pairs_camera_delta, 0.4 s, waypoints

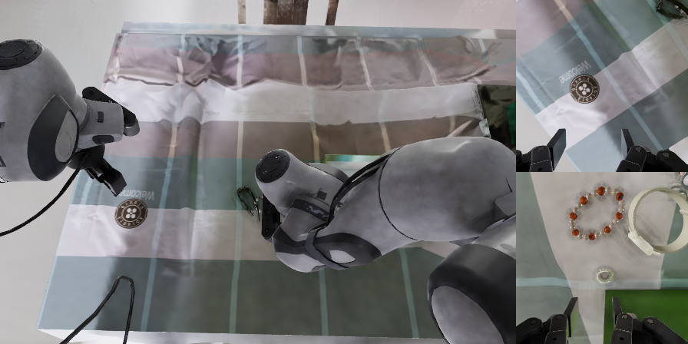R 158 153 964, 38 47 80, 4 -87 49, 40. L -305 20 797, 0 48 88, 80 53 -29, 63. Camera 964, 0 -48 -88

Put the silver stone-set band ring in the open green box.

R: position x=-10 y=-4 z=+13 rotation rx=+0.6 ry=-1.4 rz=-0.2 grip=-1 | L: position x=+0 y=+0 z=+0 grip=-1
